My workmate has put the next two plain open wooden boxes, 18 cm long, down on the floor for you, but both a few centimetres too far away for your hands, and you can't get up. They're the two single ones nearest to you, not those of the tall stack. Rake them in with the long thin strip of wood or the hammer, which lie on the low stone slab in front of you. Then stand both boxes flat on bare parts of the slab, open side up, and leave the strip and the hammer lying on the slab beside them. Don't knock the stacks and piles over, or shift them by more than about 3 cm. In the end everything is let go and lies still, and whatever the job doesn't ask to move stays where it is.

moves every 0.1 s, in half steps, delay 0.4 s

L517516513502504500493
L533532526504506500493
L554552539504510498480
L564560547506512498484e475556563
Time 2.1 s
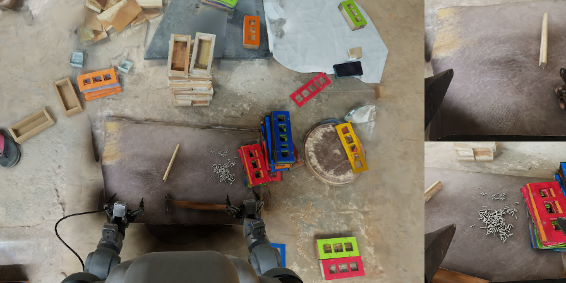C572 R553797298486557581598499518101e583721153 L448801294511560580599500486102e428725152

L571568553508514498475e472560575
L575574552506516498483
L571574551504514498474
L569568551506514498482
L558560541506512498482e497542570
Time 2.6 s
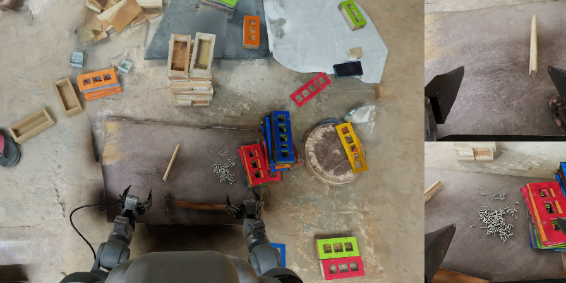C572 R553797298486557581598499518101e583721153 L461812305518554582598500478077e426734162

L546552534504510500490e491532565
L525532517500506500494
L508512506
hold
hold
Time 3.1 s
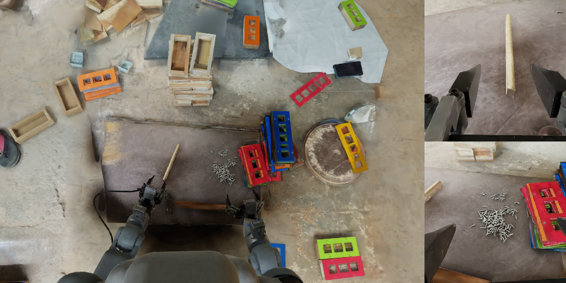C572 R553797298486557581598499518101e583721153 L476827316528550582594500467046e426746178

hold
L504516506
L507532512
L511548515500498500490
L511556517500498502490
L509554514498500502490e494516546
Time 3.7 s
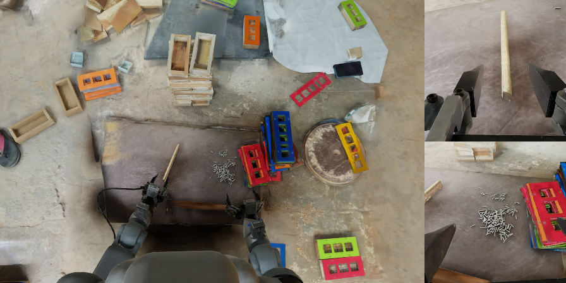C572 R553797298486557581598499518101e583721153 L477829318529550582594500466045e426748183

L505546512498500500495e486512545
L502526508500502500465
L504512500500500500466
L502502498500500500478
L502500500500500500490
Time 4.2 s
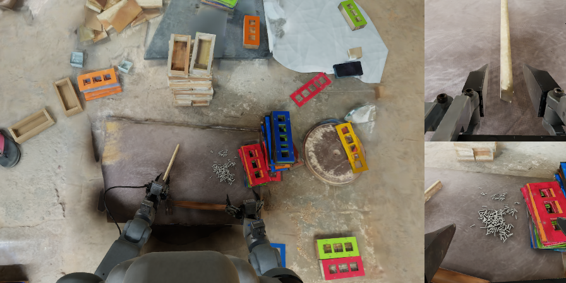C572 R553797298486557581598499518101e583721153 L479840322528550582595500467033e428752189

L502500500500500500490
L502500500500500500490
hold
hold
hold
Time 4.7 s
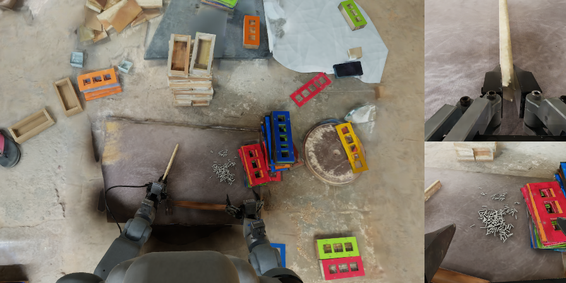C572 R553797298486557581598499518101e583721153 L480842322528550582595500467011e427752191

hold
L496480500
L490458500500500502490
L464440510498500506490
L441436517496500508490
L407440525493502514490e428474501
L389450525491504518490e420470510
L373452532491504520490
L372456534489502521490
L366460535489502523490
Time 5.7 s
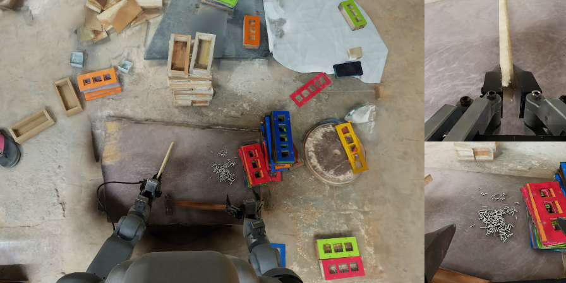C572 R553797298486557581598499518101e583721153 L471833322526556579594503466011e420749189

L368460534489504523490
L365466533489504523490
L366466535489502523490
L363474531487502523490
L361476531487502523490
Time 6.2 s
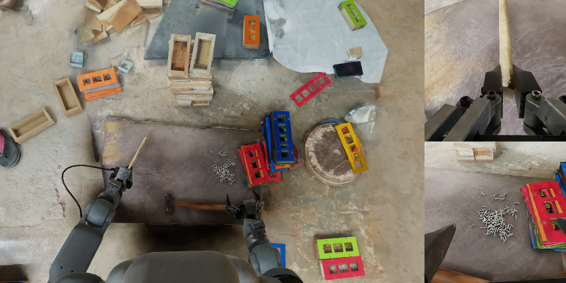C572 R553797298486557581598499518101e583721153 L436825329516570569590518461011e400740195

L359478531487502523490
L359478531487504523490
L359480527487504525490
L357482525485502525490
L361484525485502523490
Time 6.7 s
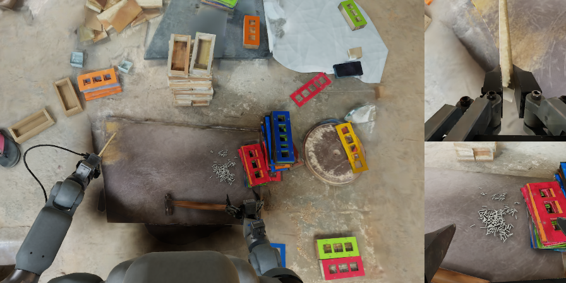C572 R553797298486557581598499518101e583721153 L403819336503580560584530456011e385729206

L359480527485502523490
L359482527485502523490
L357480527487502525490
L357480525487500525490
L357480523485500523490
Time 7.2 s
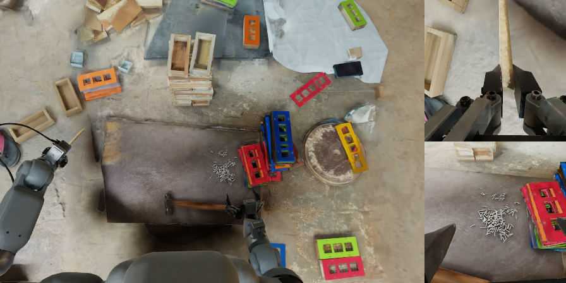C572 R553797298486557581598499518101e583721153 L369814342488586549575540448011e376719219

L363480525487502521490
L367482522487500521490
L389488515489500517490
L409488514491500514490
L446494505494498508490
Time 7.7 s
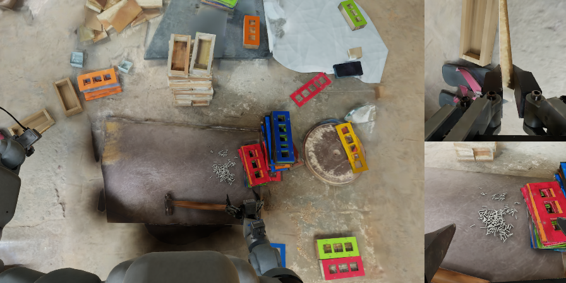C572 R553797298486557581598499518101e583721153 L335809348471587539563548440011e375714235

L484498501
hold
hold
hold
L496518498
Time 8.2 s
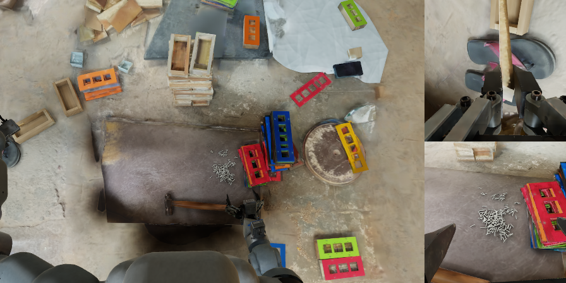C572 R553797298486557581598499518101e583721153 L317807351462586534558551436011e377713246

L492534498502500500490
L484552495502498502490
L478560491502498504490
L480556491
L480546491500498502490
L495522486500496500490
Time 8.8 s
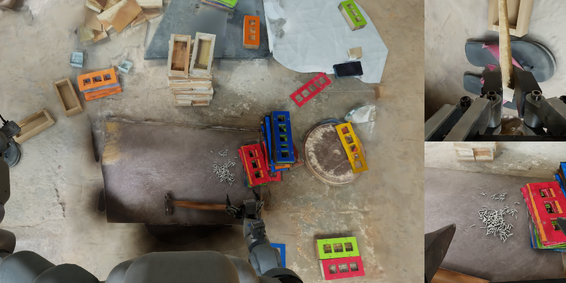C572 R553797298486557581598499518101e583721153 L316813352462586535558552437011e380715249

L513506475498494496490
L533496472500496494490
L543494474500498494490
L553496469498500492490
L557498469498498490490
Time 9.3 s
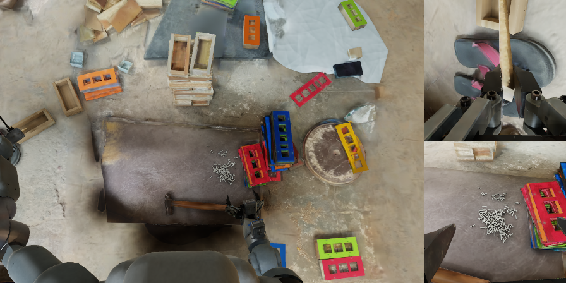C572 R553797298486557581598499518101e583721153 L314823348461586534559552438011e383719250

L558500463498498490490
L558500459500500492490
L558502449
L555504443504502498490
L557506435506504498490
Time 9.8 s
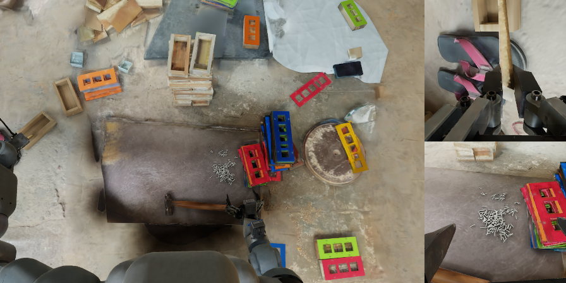C572 R553797298486557581598499518101e583721153 L325821340465588531565547440011e377717237

L557508429508506500490
L556508425508506502490
L556508423508504502490
L556506425508504502490e496478424
L554506425508506504490
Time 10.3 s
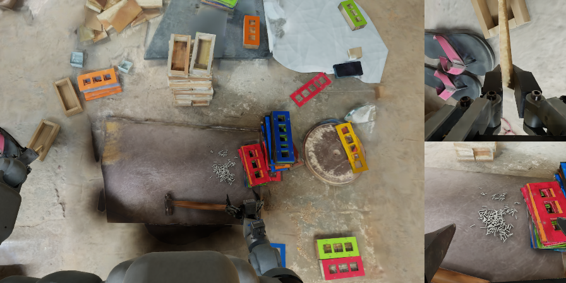C572 R553797298486557581598499518101e583721153 L336822325466587535565549442011e372713220

L556508423508506504490
L558510419506504504490
L556512421506504502490
L554514425506504502490
L545514434504502502490
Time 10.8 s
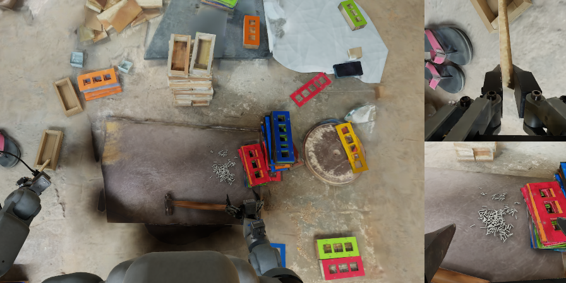C572 R553797298486557581598499518101e583721153 L347823309464583543561556444011e371707203

L541512442502502500490
L522484467
L510460490
L496440510e475440511
L495432516e475436515
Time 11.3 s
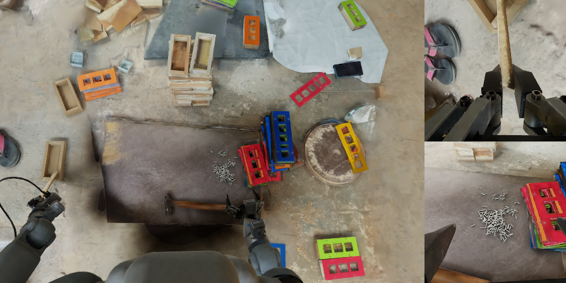C572 R553797298486557581598499518101e583721153 L357824293461578550557562447011e373703190

L499456512
L504484506
hold
hold
hold
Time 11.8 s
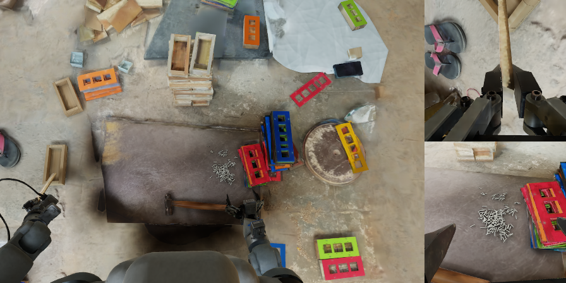C572 R553797298486557581598499518101e583721153 L358813291462578549558562446011e369693190

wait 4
L499498530498502500490
L499496562498506500490
L495492596498508502490
L491494607494508502490
L490490627494510502490e498542580
L489488635496510504490
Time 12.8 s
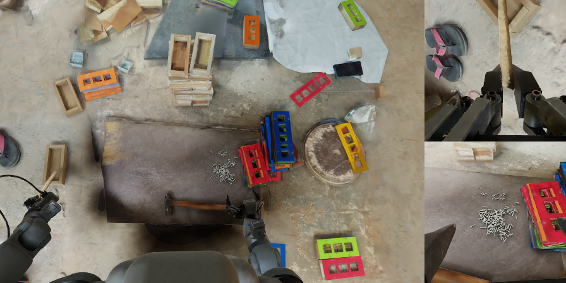C572 R553797298486557581598499518101e583721153 L359813295463579549557561445011e368693193

L491490635496510502490
L494494632494508500490
L489490635494508502490
L491490635494508502490
L488490633494508502490
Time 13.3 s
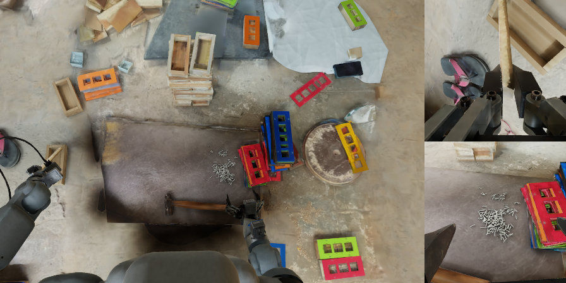C572 R553797298486557581598499518101e583721153 L359811326468582548550558436011e369704214

L488490633494510502490
L488492625494508502490
L486492617494506502490
L487494597494506502490
L486496581494504502490
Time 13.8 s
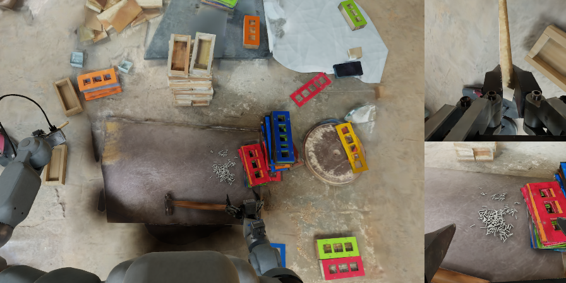C572 R553797298486557581598499518101e583721153 L358809360471584546542554428011e377716239

L486500539e535500552
L490502508
L492504494
hold
hold
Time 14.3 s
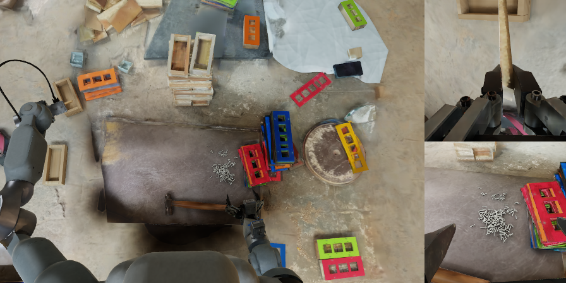C572 R553797298486557581598499518101e583721153 L358807383473585545537552423011e388717261

hold
L498518502
L498534504
L496550504502500500490
L492556504
L490554500
L490546502500498502490
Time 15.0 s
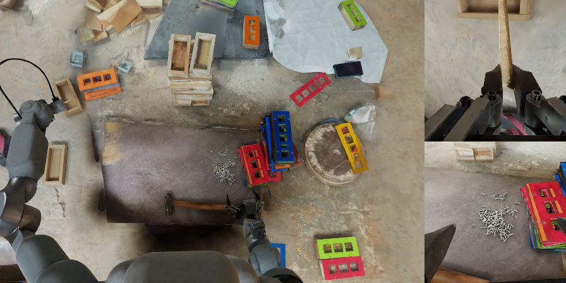C572 R553797298486557581598499518101e583721153 L357810383473585544538552423011e391718264

L499522482498498500490
L510508459494500498490
L521494445494502494490
L535494436494504492490
L541494430492506492490
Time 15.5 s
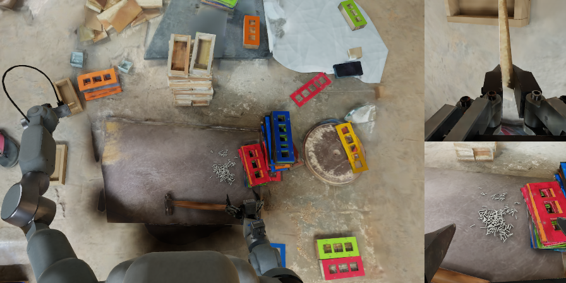C572 R553797298486557581598499518101e583721153 L357822383472585544538552424011e396721267

L545496428492506492490
L545498428492504492490
L542498426490504492490
L542498426490506490490
L542498426490506490490
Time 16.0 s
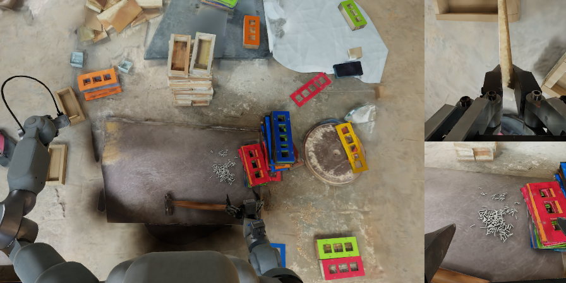C572 R553797298486557581598499518101e583721153 L361820368477589540540546421011e387721254

L535500434492504494490
L533500444494504494490
L523486469496502496490
L510470490e493496488
L504452506e494492492
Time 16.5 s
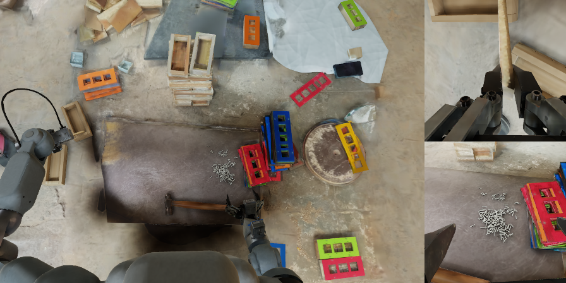C572 R553797298486557581598499518101e583721153 L369819349483593533540537416011e378718240

L500444508
L500448508
L500452508
L502472506
L502488504
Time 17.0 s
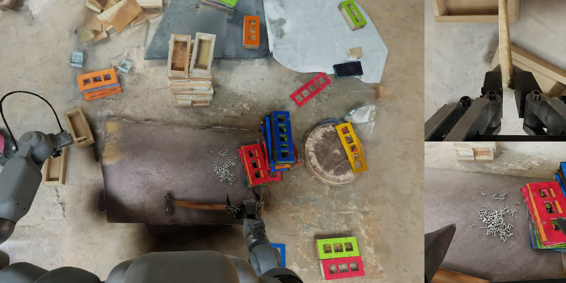C572 R553797298486557581598499518101e583721153 L371813345485594531540534415011e375715236

hold
hold
hold
hold
hold
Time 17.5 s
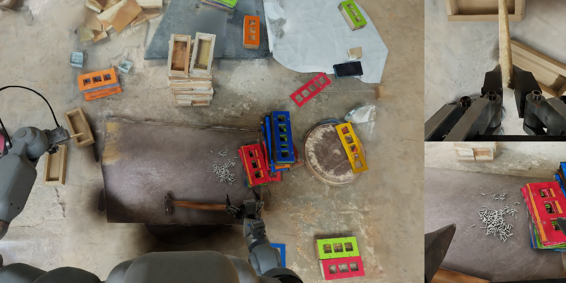C572 R553797298486557581598499518101e583721153 L371806347485594531540535415011e374712235

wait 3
L516508495506492492490
L532516490511486485490
L547524484515480481490
L557526483519474477490
L569532481521472473490
L571534479523470471490
L571534477523470471490
L569534477523470471490
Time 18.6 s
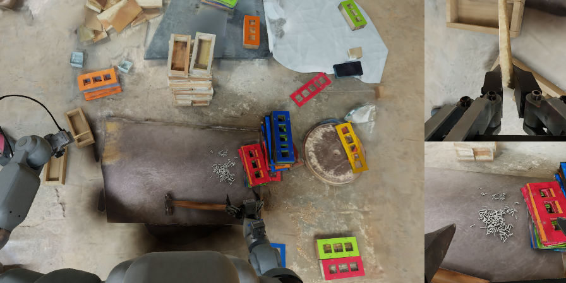C572 R553797298486557581598499518101e583721153 L378809345491592539554537424011e375716229

L569532479523468471490
L569532479523468469490
L569530479525468469490
L563532477523468471490
L565534477523468471490
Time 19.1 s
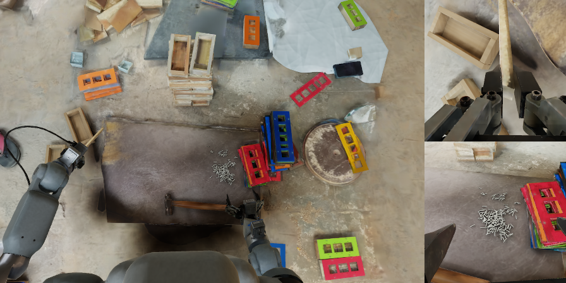C572 R553797298486557581598499518101e583721153 L397818340501582558583532454011e387731210

L565532479523468471490
L559540477521470473490
L551544478517472475490
L535552480511480481490
L525554487509486488490
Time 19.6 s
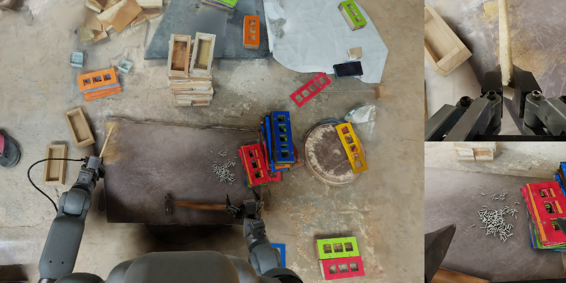C572 R553797298486557581598499518101e583721153 L415825336502566575598514484011e409745194

L510554492504492494490
L508552494
L500538500e489502519
L504530498e485500517
L502516498500500500525
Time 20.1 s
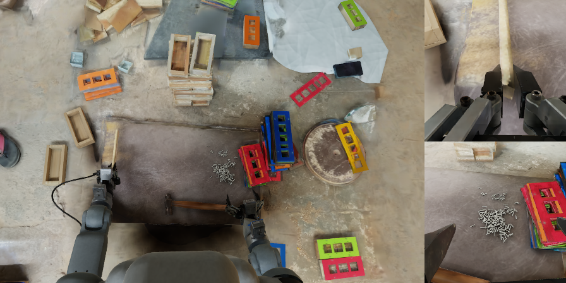C572 R553797298486557581598499518101e583721153 L423835332499557582600501500011e424750189

L500510498500500500525
L500506500500500500520
L502502500500500500506
hold
hold
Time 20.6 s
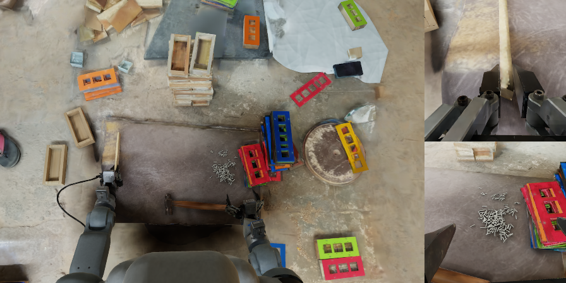C572 R553797298486557581598499518101e583721153 L424841332499557582600500501029e424751192

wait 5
L500476500
L500450500
L480428503500498500500
L464424502498498500500
L432438497494498500517
L410454492492500500518
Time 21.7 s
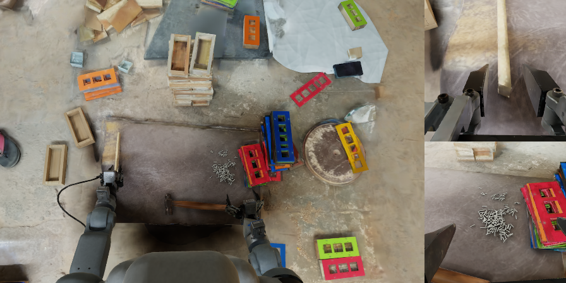C572 R553797298486557581598499518101e583721153 L425840331499558582600500501034e423750191

L377474488488498503530
L365490485486496501521
L357498483486496501530
L355502481484496501520
L359508483486496501528
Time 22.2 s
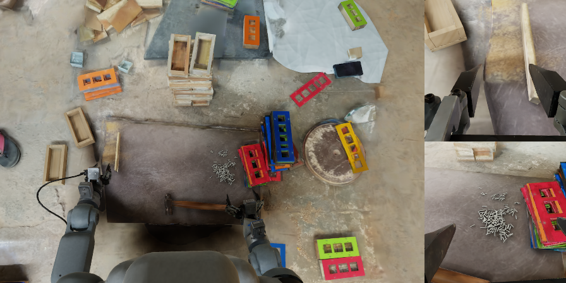C572 R553797298486557581598499518101e583721153 L408826329499564577600500502056e413745187

L365514485488496501519
L379528482492498500512
L389534485494498500500
L411538484
L431536489
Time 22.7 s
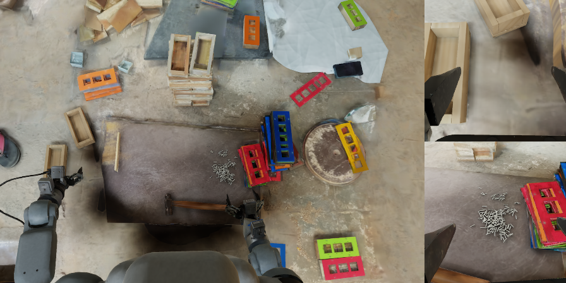C572 R553797298486557581598499518101e583721153 L378827325498572569600499504093e400739191

L464524492
L484510495
hold
hold
hold
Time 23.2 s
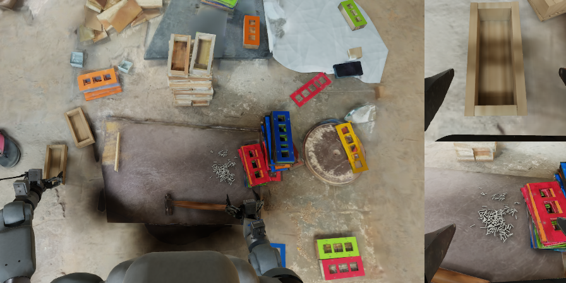C572 R553797298486557581598499518101e583721153 L357835323497574567600500505100e393736199

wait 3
L498512510
L497526518
L497540528
L500552532
L498554534
L496556532
L495548526
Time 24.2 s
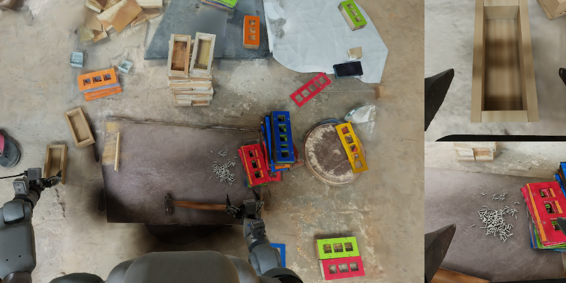C572 R553797298486557581598499518101e583721153 L355839326497574567600500504100e394738206

L497542522
L499524512500498500460
L500510502500498500460
L502504496500498500460
L502504498500498500460
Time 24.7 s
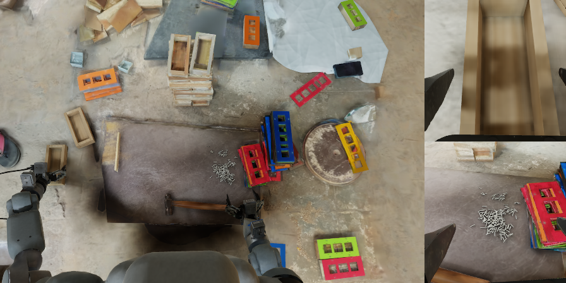C572 R553797298486557581598499518101e583721153 L354850334497574567600500504100e396741219

L502504498498500500460
L502504498498500500460
L502504498
L502504498
L502504498
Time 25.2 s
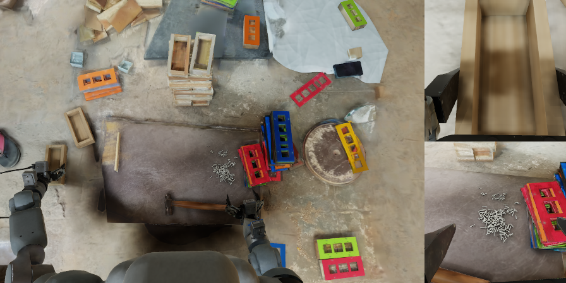C572 R553797298486557581598499518101e583721153 L354851335496574567600500505081e397742223

L502502498
L502502498
L502504498
L502504498
L502502498
L504478498
L504454498
L502418504
L503394514
L523396517506502500490
L541406518506504500490
L575434518504506500490
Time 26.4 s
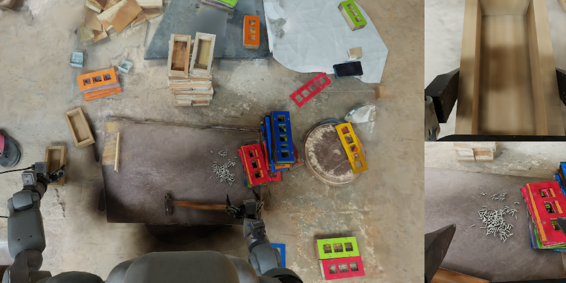C572 R553797298486557581598499518101e583721153 L354846332496576565600500506081e396741216

L593454524504506500490
L625476524504508498490
L633486524504508500490
L641490523502508500490
L639488523502508498490
